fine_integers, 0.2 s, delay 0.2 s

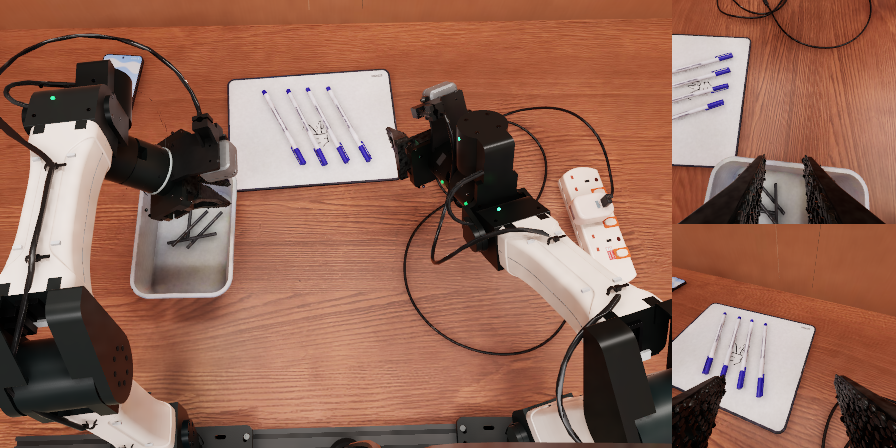R 436 -101 169, 82 36 -45, 39 -92 -2, 69. L 325 170 197, 3 -64 -77, -100 -7 1, 23. Camera 7 24 905, 35 -1 -93, -3 -100 0
43614,-10061,16939,-24474,-4842,-15047,6940,32518,16982,19742,18836,-17581,6755,2346

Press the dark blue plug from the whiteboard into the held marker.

43318,-10078,18410,-24119,-5058,-15552,6992,32524,16986,19735,18834,-17579,6744,2414
